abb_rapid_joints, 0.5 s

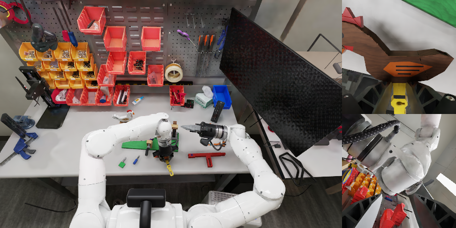R joints 31 -22 -46 -82 -58 -42 -80, 428 -150 317, 4 99 17, -51 -12 85, 44. L joints -32 -86 34 -79 131 17 72, 345 -67 56, -24 -11 -96, 34 -94 2, 16. Camera -81 -61 1046, 62 -2 -78, 0 -100 3
T_ROB_R: MoveAbsJ [31.1,-22.3,-45.9,-82.1,-58.2,-41.8,-80.3], vmax, fine, tool0;
T_ROB_R: g_MoveTo 44.0;
T_ROB_L: MoveAbsJ [-31.6,-85.5,34.3,-78.8,131.2,17.2,71.7], vmax, fine, tool0;
T_ROB_L: g_MoveTo 15.9;

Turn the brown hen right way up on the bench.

T_ROB_R: MoveAbsJ [29.0,-21.6,-42.6,-82.1,-59.0,-42.7,-79.6], vmax, fine, tool0;
T_ROB_R: g_MoveTo 45.3;
T_ROB_L: MoveAbsJ [-31.3,-88.4,37.3,-78.0,130.9,17.9,69.7], vmax, fine, tool0;
T_ROB_L: g_MoveTo 0.0;
